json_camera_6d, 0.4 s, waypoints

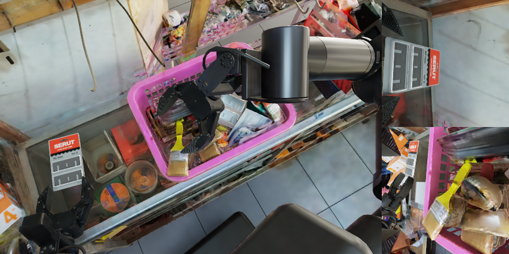R -54 23 660, -59 59 55, 53 80 -29, 103. L -340 152 763, -22 -67 71, 97 -25 7, 90. Camera 840, 0 -37 -93
{"right": {"position": [-0.054, 0.023, 0.660], "rotation": [0.606, -0.123, 0.786, 0.533, 0.796, -0.286], "gripper": 0.103}, "left": {"position": [-0.340, 0.152, 0.763], "rotation": [-0.135, -0.698, -0.704, 0.965, -0.254, 0.066], "gripper": 0.090}}

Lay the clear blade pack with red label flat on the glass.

{"right": {"position": [-0.054, 0.023, 0.660], "rotation": [0.605, -0.123, 0.787, 0.534, 0.796, -0.286], "gripper": 0.103}, "left": {"position": [-0.361, 0.167, 0.793], "rotation": [-0.169, -0.710, -0.684, 0.931, -0.342, 0.125], "gripper": 0.072}}
